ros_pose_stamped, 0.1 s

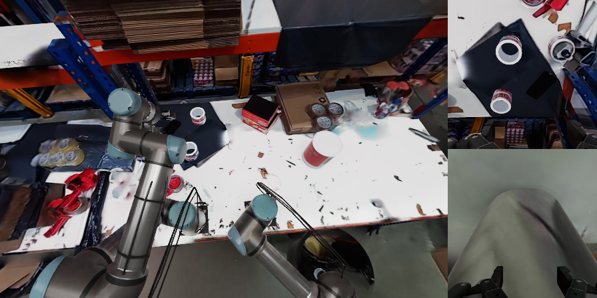R -496 -627 309, 67 -3 -74, 5 100 0, 70. L 372 236 1171, 49 -1 -87, 3 100 1, 87. Camera -146 -6 1815, 47 -2 -88, -9 -100 -2
right_pose: {position: {x: -0.4955, y: -0.6272, z: 0.3089}, orientation: {x: 0.022, y: 0.934, z: -0.007, w: 0.358}}
right_gripper: {position: 0.0699}
left_pose: {position: {x: 0.3719, y: 0.2357, z: 1.1715}, orientation: {x: 0.013, y: 0.968, z: -0.001, w: 0.252}}
left_gripper: {position: 0.0875}

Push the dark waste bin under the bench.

right_pose: {position: {x: -0.4583, y: -0.6304, z: 0.3133}, orientation: {x: 0.021, y: 0.920, z: -0.008, w: 0.390}}
left_gripper: {position: 0.0876}
